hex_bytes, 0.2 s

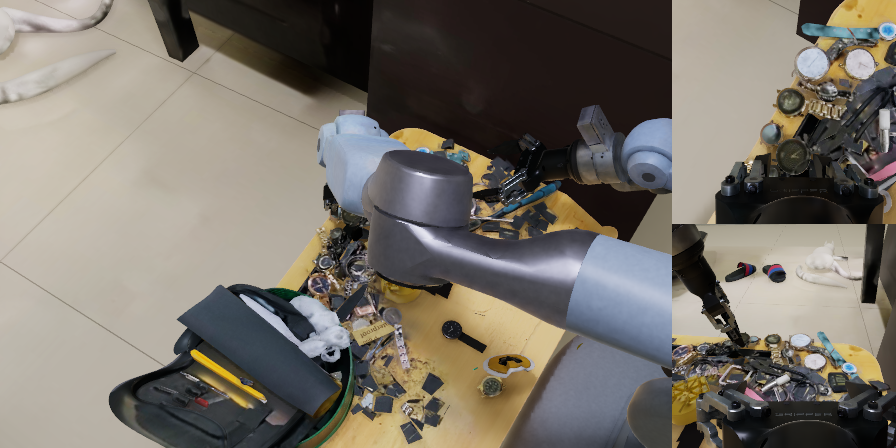R 235 1017 789, -76 57 31, 40 4 91, 103. L 22 1102 764, 1 96 28, 100 0 -4, 46. Camera 1149, 0 83 56, 100 0 0

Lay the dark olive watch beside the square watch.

80080080080080080000081280D7E9800800800FBE
